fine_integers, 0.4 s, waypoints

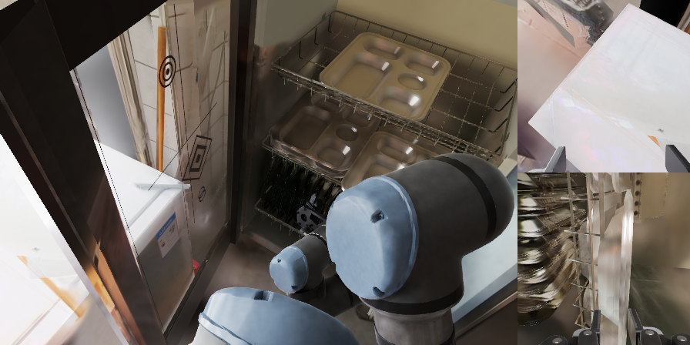R 480 -285 325, 52 -83 -21, 16 -14 98, 28. L 373 537 612, 48 1 -88, 0 -100 -1, 87. Camera 26 119 1019, 64 -16 -75, -15 -98 8
48045,-28526,32454,17077,5515,3634,2765,37348,53686,61221,-30315,-25,-7787,8711

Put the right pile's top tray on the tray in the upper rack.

49316,-33140,31732,16557,7647,6205,4878,37348,53687,61225,-30314,-25,-7787,8712
